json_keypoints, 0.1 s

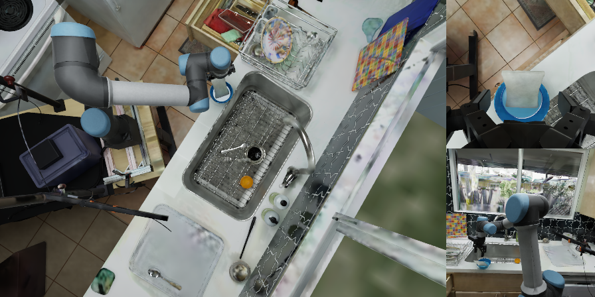R 578 87 382, 0 13 -99, 100 4 0, 85. Camera 474 -352 1576, 3 9 -100, 96 -26 0
{"arm": {"points": [578.0, 71.6, 501.1, 525.4, 85.0, 381.9, 630.1, 89.4, 382.3]}}

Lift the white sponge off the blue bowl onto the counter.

{"arm": {"points": [576.8, 73.9, 470.6, 524.1, 87.4, 351.5, 629.0, 91.9, 351.9]}}
